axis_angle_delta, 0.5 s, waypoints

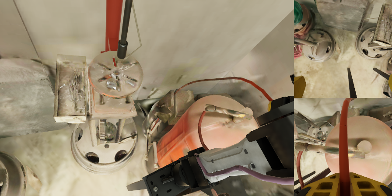R 51 -505 173, 50 -10 -86, -37 -92 -11, 9. L 280 278 316, 47 2 -88, 2 -100 -1, 94. Camera 48 -12 567, 33 -36 -87, -42 -88 21

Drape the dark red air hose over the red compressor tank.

right position: -0.4 1.1 -0.4; rotation: 0.89 0.41 0.19 3.1; gripper: 0.0
left position: 0.0 0.0 0.0
